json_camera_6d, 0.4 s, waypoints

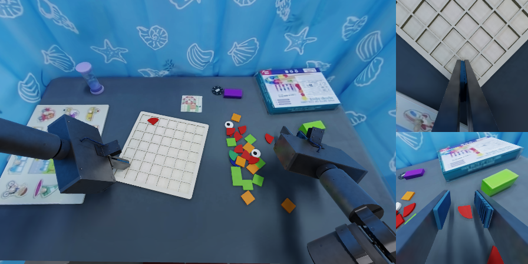R 258 5 493, 8 -42 90, 97 26 3, 37. L -193 84 466, 28 32 91, 49 76 -42, 0. Camera 468, 1 -50 -87
{"right": {"position": [0.258, 0.005, 0.493], "rotation": [0.244, -0.869, -0.431, 0.966, 0.255, 0.032], "gripper": 0.037}, "left": {"position": [-0.193, 0.084, 0.466], "rotation": [0.824, -0.564, -0.055, 0.494, 0.762, -0.418], "gripper": 0.000}}

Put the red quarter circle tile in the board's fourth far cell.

{"right": {"position": [0.258, 0.005, 0.494], "rotation": [0.102, -0.894, -0.437, 0.990, 0.134, -0.044], "gripper": 0.036}, "left": {"position": [-0.193, 0.084, 0.466], "rotation": [0.824, -0.564, -0.055, 0.494, 0.762, -0.418], "gripper": 0.000}}
